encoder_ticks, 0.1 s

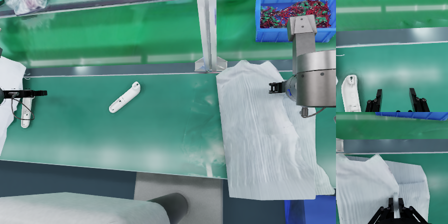R joints 40 86 -49 -118 129 50 -55, 383 -375 112, 33 -4 -94, -3 -100 4, 9. L joints -41 95 59 -110 -108 46 17, 386 439 86, 40 -7 -91, -2 -100 7, 51. Camera 138 -206 697, 28 23 -93, 8 -97 -21
2508,3031,1488,705,3519,2619,1427,9,1578,3134,2724,796,823,2567,2245,51

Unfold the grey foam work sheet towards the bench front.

2532,2980,1496,666,3601,2594,1303,0,1578,3134,2724,796,823,2567,2245,52
